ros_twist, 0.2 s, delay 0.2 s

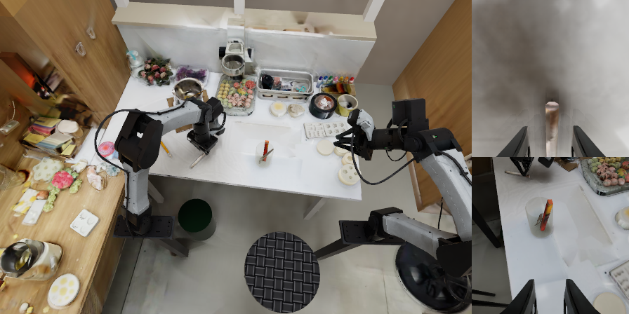R 215 -236 264, 30 75 -58, 93 -37 0, 22. L 304 209 31, -7 5 -100, -60 -80 0, 30. Camera -192 50 933, 46 3 -89, 3 -100 -2

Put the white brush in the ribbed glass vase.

right_twist: {linear: {x: 0.000, y: 0.000, z: 0.000}, angular: {x: 0.00, y: 0.00, z: 0.00}}
right_gripper: {position: 0.021}
left_twist: {linear: {x: -0.001, y: 0.001, z: -0.020}, angular: {x: 0.00, y: 0.00, z: 0.00}}
left_gripper: {position: 0.030}
